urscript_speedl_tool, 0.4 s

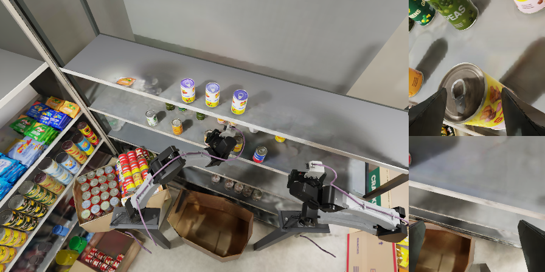R 435 952 389, 9 43 90, 99 0 -11, 87. L 46 1010 654, -10 24 97, 85 53 -4, 50. Camera 1100, 0 84 54, 100 0 0

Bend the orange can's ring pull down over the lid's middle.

speedl(in_tool([0.000, 0.000, 0.000, 0.00, 0.00, 0.00]), a=5) # right
rq_move(0) # right
speedl(in_tool([-0.001, 0.000, 0.000, 0.00, 0.00, 0.00]), a=5) # left
rq_move(226) # left
